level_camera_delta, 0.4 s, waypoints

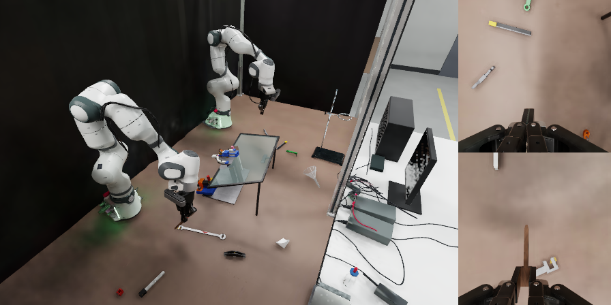R -219 1018 832, -14 96 -24, -78 5 63, 14. L 226 841 1594, -4 100 4, -45 1 -89, 1. Camera 1122, 0 60 80, 100 0 0

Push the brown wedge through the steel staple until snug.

R512455572492439499486 L500500500500500500499
